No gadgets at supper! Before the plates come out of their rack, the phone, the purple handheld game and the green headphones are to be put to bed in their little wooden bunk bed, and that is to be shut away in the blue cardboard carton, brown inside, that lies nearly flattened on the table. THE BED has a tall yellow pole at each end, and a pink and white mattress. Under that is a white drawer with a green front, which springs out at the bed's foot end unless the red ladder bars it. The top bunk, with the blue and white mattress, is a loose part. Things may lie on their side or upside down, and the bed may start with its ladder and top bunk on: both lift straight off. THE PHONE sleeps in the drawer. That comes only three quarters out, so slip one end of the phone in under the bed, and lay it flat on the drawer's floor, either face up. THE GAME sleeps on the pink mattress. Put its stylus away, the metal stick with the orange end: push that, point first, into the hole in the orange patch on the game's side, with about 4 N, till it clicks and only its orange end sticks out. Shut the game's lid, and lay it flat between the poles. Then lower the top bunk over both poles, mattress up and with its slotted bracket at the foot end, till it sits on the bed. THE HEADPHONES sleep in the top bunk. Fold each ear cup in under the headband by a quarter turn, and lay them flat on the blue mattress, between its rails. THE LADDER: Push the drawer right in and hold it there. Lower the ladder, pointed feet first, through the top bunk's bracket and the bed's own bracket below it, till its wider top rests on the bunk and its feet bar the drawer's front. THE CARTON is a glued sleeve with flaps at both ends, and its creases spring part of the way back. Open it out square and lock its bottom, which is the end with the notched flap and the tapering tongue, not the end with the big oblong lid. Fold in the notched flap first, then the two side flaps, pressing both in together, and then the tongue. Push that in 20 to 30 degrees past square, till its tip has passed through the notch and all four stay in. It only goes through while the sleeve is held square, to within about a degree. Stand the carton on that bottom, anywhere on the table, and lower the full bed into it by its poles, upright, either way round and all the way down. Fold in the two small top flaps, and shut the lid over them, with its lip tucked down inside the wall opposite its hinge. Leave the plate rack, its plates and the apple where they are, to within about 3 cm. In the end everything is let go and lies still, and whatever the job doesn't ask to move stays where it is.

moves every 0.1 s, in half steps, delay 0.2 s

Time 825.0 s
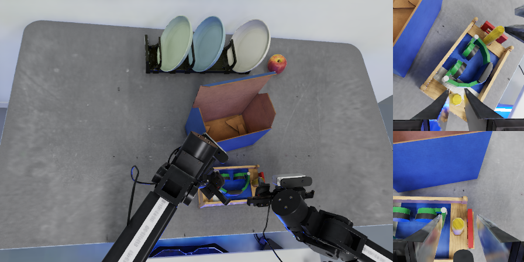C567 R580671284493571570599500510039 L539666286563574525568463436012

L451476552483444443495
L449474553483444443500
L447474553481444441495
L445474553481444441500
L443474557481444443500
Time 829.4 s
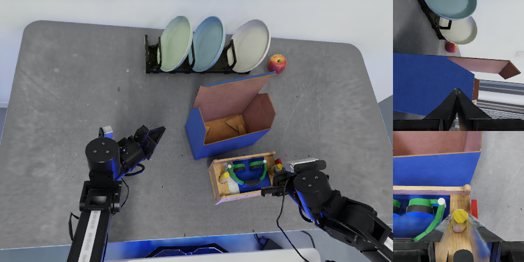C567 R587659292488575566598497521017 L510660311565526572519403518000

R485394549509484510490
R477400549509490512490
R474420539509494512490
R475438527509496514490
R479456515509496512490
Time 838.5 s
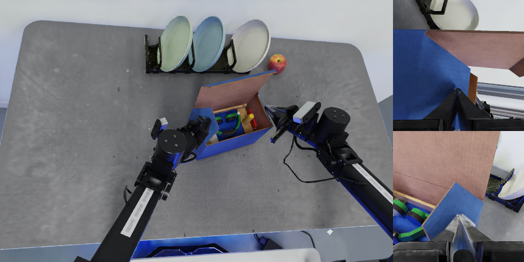C567 R581668336437539567573500569000 L543665321563526573518404519000

R480480495 L494500498
R488442499 L467474486
R493426486500504500500 L449456483496502496500
R494426470498510498500 L443454485492502492500
R491446441488522491500 L448456495476512467514
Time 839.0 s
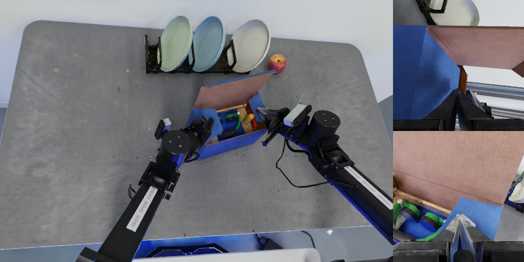C567 R576664333436538566572501569000 L540662321562524575516403518000

R492460423481532487500 L454452508461522444511
R494464414479538487500 L459446516443540431525
R498466414479540487500 L461442522436552427518
R500468416481540487500 L469446516439550437510
R502468420481538487500 L471450513445540449500
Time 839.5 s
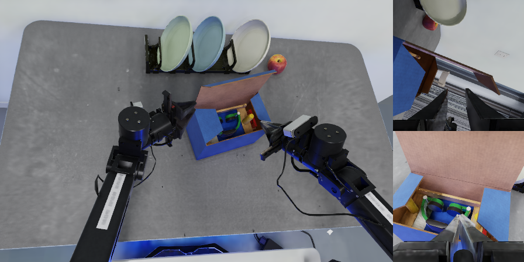C567 R573656314455556570585502552000 L526648326583513554484413546027

R505474440486530491500 L482460509460526464500
R506478458492522496500 L486474507471518476500
R505482482498514498500 L494488502483510487500
R502482496504508502500 L498496500490506495500
R502484504506504502500
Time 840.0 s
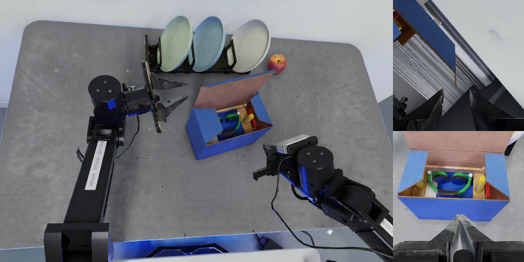C567 R573653300474568569594500535000 L521640329594501535474435572029

R500482504506502502500 L500504500
R498480504506502504500 L500506498
R498480504506502504500 L500506500
R498484504506502502500 L500504500
R498488504
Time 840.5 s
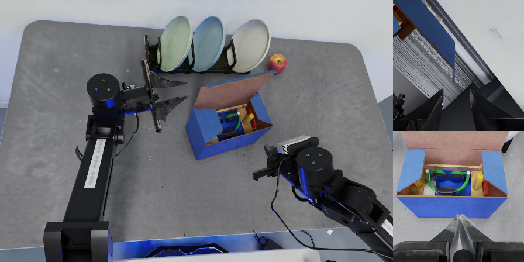C567 R573653301475568569594500534000 L521639329594501533475437573029

R500494502
hold
hold
hold
hold
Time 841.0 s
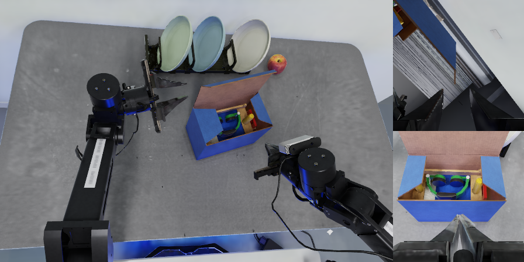C567 R573651301475566571594500533000 L521640329594501533475437574029

L522500505
L543500512502498500500
L559502517
L557502519
L543500518
L531500516
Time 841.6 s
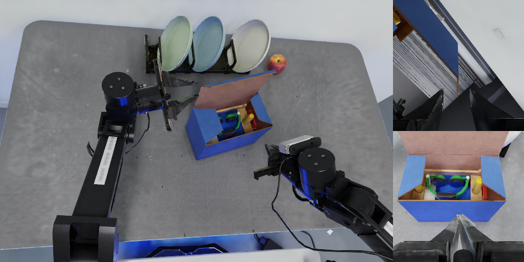C567 R573651301475566571594500533000 L532640332595501533475436573029

L516500509500498500471
L506502504500498500471
L502500504500498500485
hold
hold
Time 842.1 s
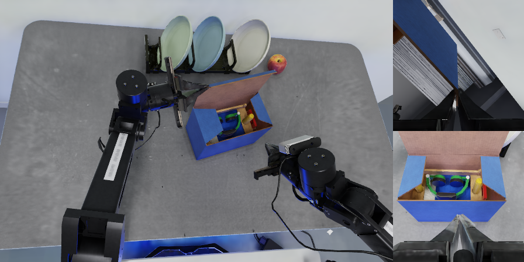C567 R573651301475566571594500533000 L535640333594501533475436573002

hold
L507504490522498507498
L511506477543498514498
L516512463573500526498
L518518455592500533498
L518524453602500535498
L518528453606500535498
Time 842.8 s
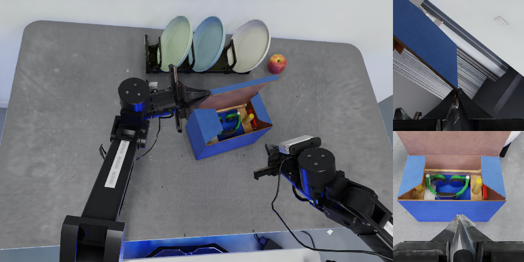C567 R573651301475566571594500533000 L537642325594501534488408537003

L516532457606498537498
L516534461606498537498
L514536467608498536498
L512538471608498536498
L509538474608498536498
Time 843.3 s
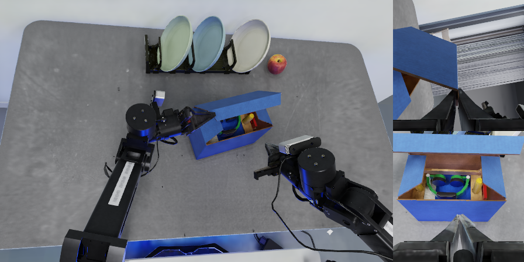C567 R573651301475566571594500533000 L541650315594501533512407466003

L507536478610498536498
R491508526 L507536482608498536498
R483514549 L505538484606498535498
R474522575 L505536486587498528498
R468522586 L505534488571500524498
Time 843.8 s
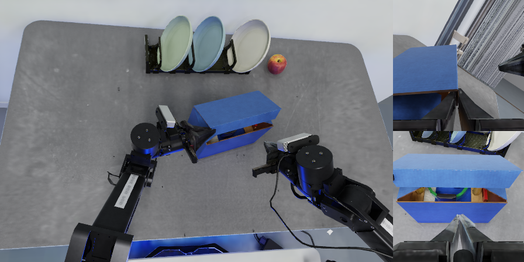C567 R571654307476566571595499532000 L543662310594500534532471410002

R472534571 L503532490555500517498
R479544549 L503534490545500514498
R487552527 L502532492533500512498
R491560518 L502528492528500509498
R491550512 L502516494516500505498
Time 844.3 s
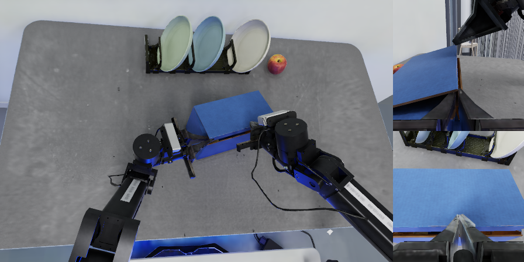C567 R567663320476566571595499532000 L543670309594500533533506406003

R493538512 L502508494508500502498
R496526504 L502508494
R500524498496496498500 L502508496
R502524494494496498500 L502508496502500502514
R502524492492496496500 L502508496502500502505
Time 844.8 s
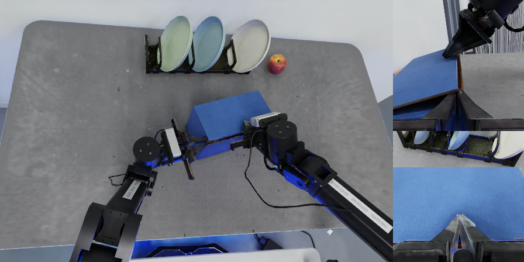C567 R566667323474563574595501532000 L543671309594499534534512407003

R505524490490496495500 L502508496
R505526490490498495500 L500508498
R504524492492498496500 L500508498
R504522492492498496500 L500508498
R504520492492498496500 L500506498
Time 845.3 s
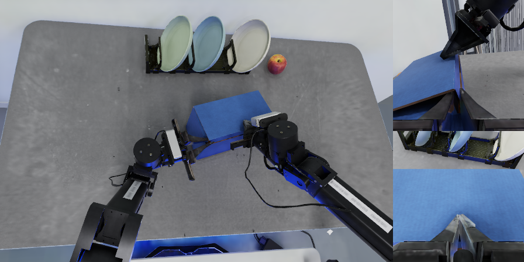C567 R565667323474562574594501533000 L544671308594498534534516407006

R504520492492498496500 L500506498
R504520492494500496500 L500506498
R504520492494500496500 L500506498
R504518492494500496500 L500506498
R504518492494500496500 L500506498
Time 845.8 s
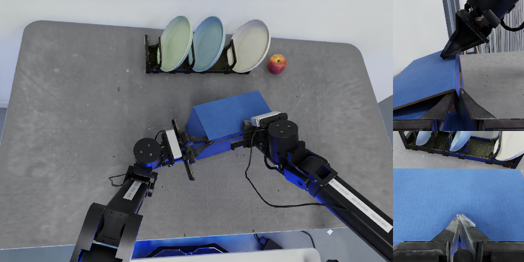C567 R565667323473562573594501534000 L544671308594498534534515407006

R504518492494500496500 L500504498
R504518492494500496500 L500504500498502500509
R504518492494500496500 L500504500
R504520492494500496500
R504518492494500496500
R504518492494500496500
R504518492494500496500
R504518492494500496500
R502520492494498496500 L484502493
R503522490494496496500 L471502488
R503532490494496496500 L447502477502502502514
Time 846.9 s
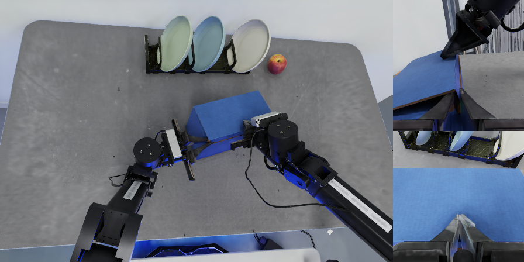C567 R565667323473562573594501534000 L543671308594498534534514407006

R500536494 L431500474
R502494492 L423488472506484500540
R505458486 L422470468516472499540
R516438455500500500537 L439464479520472499540
R519416435506500504537 L456464494518478499539
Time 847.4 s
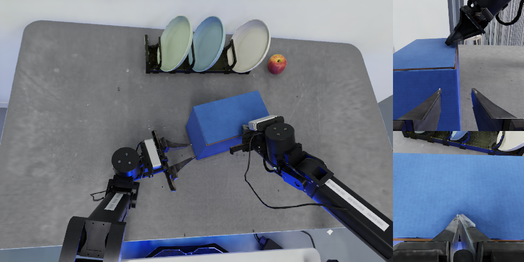C567 R567672319474568569593499536000 L527677299591504540540507409051

R519404437512502509540 L478466501518488499526
R521412445514504507540 L490466507518494499510
R516434463512506507540 L493466510518496499500
R509444478512506507530 L493466510516496499500
R502456498512504509514 L493466510516498499500
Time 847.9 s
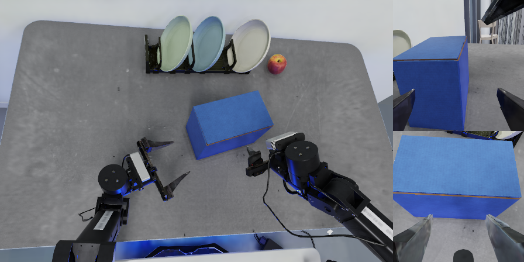C567 R573660302474570566593499537075 L523676297588503548548508412089

R496460508514504509500 L496468508516498499500
R493460514514504509500 L498476506512498499500
R493460514514504509500 L498486504508498500500
R493460514514504509500 L500492502
R493460516515504511500 L500496502
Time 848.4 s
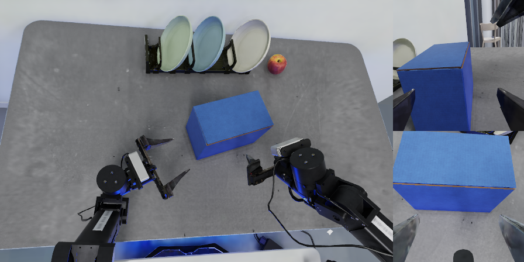C567 R574660300475571565593498537089 L522673298587500549549513414089

R493468512512502509500
R496482508508502504500
R498492504
R500496502
hold
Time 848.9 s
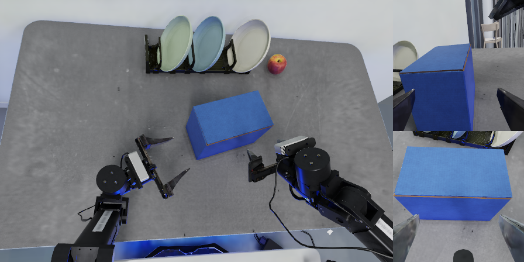C567 R573655302474566570594500535089 L522672298587499550549514414089

hold
hold
hold
hold
hold
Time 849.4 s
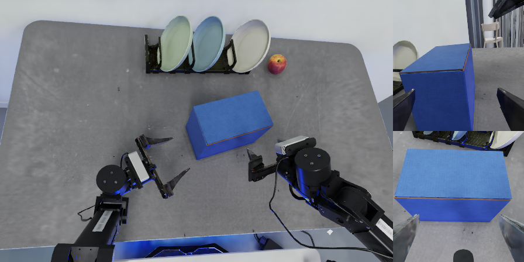C567 R573655302474566571594500535089 L522672298587500550549514414089

hold
hold
hold
hold
hold
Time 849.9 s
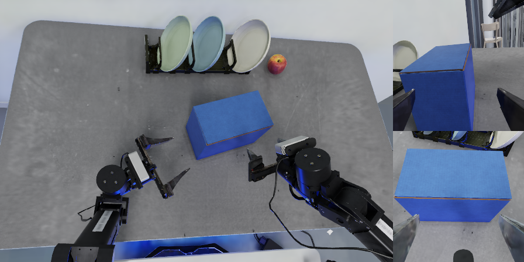C567 R573655302474566571594500535089 L522672298587500550549514414089

hold
hold
hold
hold
hold
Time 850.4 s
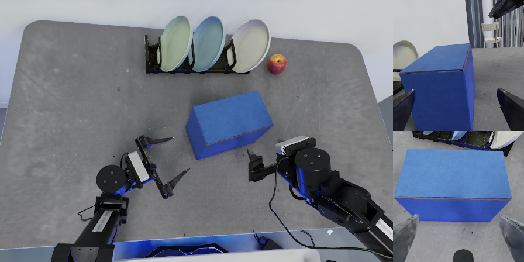C567 R573655302474566571594500535089 L522672298587500550549514414089

done
